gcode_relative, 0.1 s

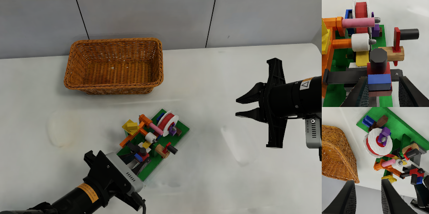R 254 -177 237, 37 49 -79, -93 18 -32, 22. L 199 57 116, 61 -63 -47, -72 -70 0, 26. Camera -1 15 684, 52 -4 -85, -9 -100 0

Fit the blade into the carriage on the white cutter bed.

T1 G91 G1 X0.0 Y0.0 Z0.0 A0.0 B0.0 C0.0 S21.8
T2 G91 G1 X-2.6 Y1.5 Z2.0 A-0.1 B0.1 C0.2 S25.7
